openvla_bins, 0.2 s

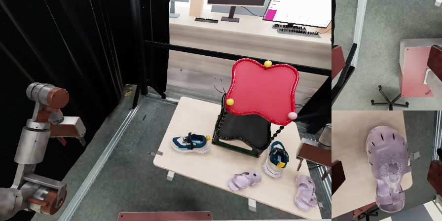R 689 294 751, 3 89 45, 78 27 -57, 84. L -428 150 734, -1 71 70, 100 2 0, 84. Base. Camera 830, 0 -69 -72

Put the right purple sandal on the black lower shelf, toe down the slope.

133 145 137 129 128 128 255 128 128 128 128 128 128 255 128 128 128
